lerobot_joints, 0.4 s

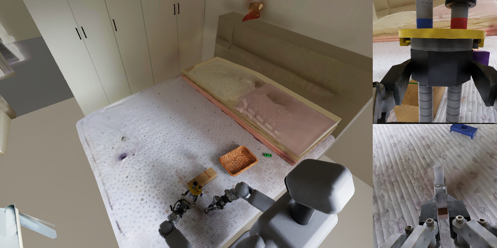R joints 111 -90 -164 96 -36 -20 -59, 368 95 62, 26 71 -65, 94 -34 0, 13. L joints 42 -60 -5 -51 -40 -38 75, 494 129 166, 30 -95 2, -94 -30 -14, 64. Camera 41 520 1495, 56 -40 -73, -58 -81 0
{"right_j1.pos": 110.8, "right_j2.pos": -89.9, "right_j3.pos": -164.5, "right_j4.pos": 96.1, "right_j5.pos": -36.1, "right_j6.pos": -19.7, "right_j7.pos": -58.5, "right_grip.pos": 15, "left_j1.pos": 42.0, "left_j2.pos": -59.9, "left_j3.pos": -5.0, "left_j4.pos": -51.2, "left_j5.pos": -39.7, "left_j6.pos": -37.5, "left_j7.pos": 75.5, "left_grip.pos": 73}

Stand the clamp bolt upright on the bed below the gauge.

{"right_j1.pos": 111.2, "right_j2.pos": -90.6, "right_j3.pos": -164.7, "right_j4.pos": 93.4, "right_j5.pos": -36.0, "right_j6.pos": -18.1, "right_j7.pos": -57.1, "right_grip.pos": 0, "left_j1.pos": 42.0, "left_j2.pos": -59.9, "left_j3.pos": -5.0, "left_j4.pos": -51.2, "left_j5.pos": -39.7, "left_j6.pos": -37.5, "left_j7.pos": 75.5, "left_grip.pos": 50}
